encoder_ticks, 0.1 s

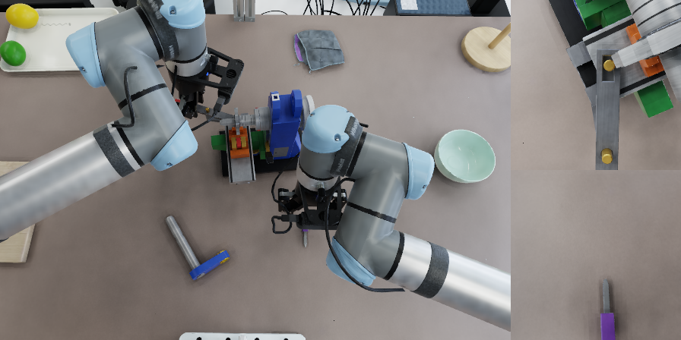R joints 30 -57 92 -92 122 246, 370 -142 37, -23 0 -97, 2 100 0, 68. L joints -43 -144 -74 -89 -114 51, 599 108 127, 4 7 -100, -94 33 -2, 36. Camera 211 -16 774, 34 -2 -94, 0 -100 1
2391,1405,3091,998,3432,4847,68,1563,409,1211,1034,756,2633,36

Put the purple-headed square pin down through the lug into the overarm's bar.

2370,1393,3077,1031,3421,4866,68,1563,409,1211,1034,756,2633,36
